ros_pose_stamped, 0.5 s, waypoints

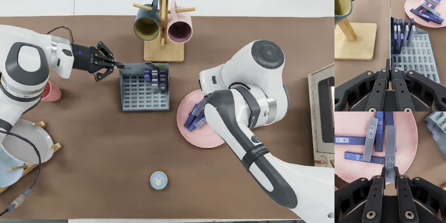R 583 -151 97, -7 15 -99, 58 81 8, 17. L 683 157 130, 1 -77 -63, -100 -1 0, 3. Camera 439 -1 854, 12 0 -99, -1 -100 0
right_pose: {position: {x: 0.5826, y: -0.1506, z: 0.0965}, orientation: {x: -0.303, y: -0.949, z: -0.061, w: 0.058}}
right_gripper: {position: 0.0172}
left_pose: {position: {x: 0.6827, y: 0.1572, z: 0.1303}, orientation: {x: 0.643, y: -0.635, z: 0.305, w: 0.300}}
left_gripper: {position: 0.0032}

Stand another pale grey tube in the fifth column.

right_pose: {position: {x: 0.5318, y: -0.0815, z: 0.1275}, orientation: {x: -0.113, y: -0.969, z: -0.031, w: -0.217}}
right_gripper: {position: 0.0000}
left_pose: {position: {x: 0.6819, y: 0.1601, z: 0.1266}, orientation: {x: 0.644, y: -0.638, z: 0.297, w: 0.301}}
left_gripper: {position: 0.0001}
